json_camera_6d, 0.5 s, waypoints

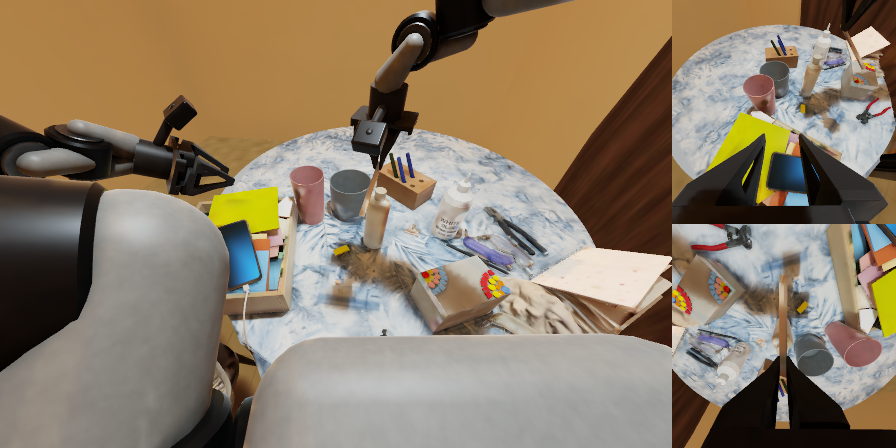R 83 -119 440, 2 69 72, -92 -27 28, 8. L -219 -96 445, 70 8 71, 53 60 -59, 42. Base. Camera 540, -2 -69 -72
{"right": {"position": [0.083, -0.119, 0.440], "rotation": [-0.392, 0.667, -0.633, -0.920, -0.273, 0.282], "gripper": 0.008}, "left": {"position": [-0.219, -0.096, 0.445], "rotation": [0.474, -0.793, -0.383, 0.533, 0.605, -0.591], "gripper": 0.042}, "base": [0.000, 0.000, 0.000]}

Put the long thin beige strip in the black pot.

{"right": {"position": [0.083, -0.119, 0.440], "rotation": [-0.392, 0.667, -0.634, -0.920, -0.273, 0.282], "gripper": 0.001}, "left": {"position": [-0.219, -0.096, 0.444], "rotation": [0.475, -0.792, -0.384, 0.533, 0.606, -0.591], "gripper": 0.041}, "base": [0.023, 0.005, 0.000]}
